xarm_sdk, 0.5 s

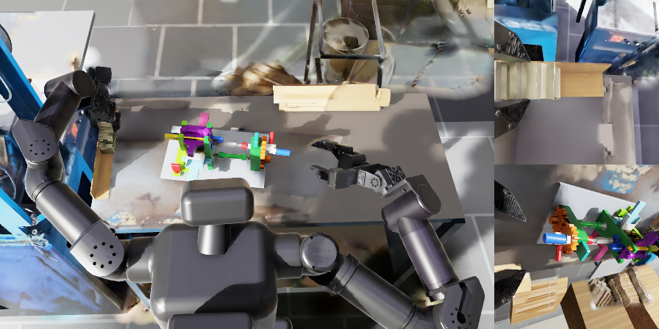R 343 -275 224, 63 58 -52, 68 -8 73, 59. L 579 407 71, 25 20 -95, 4 -98 -20, 45. Camera -323 -65 1276, 52 -1 -85, -2 -100 0
right.set_servo_cartesian([343.1, -275.2, 224.1, 125.3, -26.3, 115.0])
right.set_gripper_position(485)
left.set_servo_cartesian([578.6, 406.7, 70.9, -168.0, -14.8, -1.0])
left.set_gripper_position(373)

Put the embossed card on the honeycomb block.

right.set_servo_cartesian([343.1, -275.1, 224.2, 125.2, -26.3, 115.0])
right.set_gripper_position(494)
left.set_servo_cartesian([577.0, 406.5, 65.6, -167.4, -14.3, -0.6])
left.set_gripper_position(262)
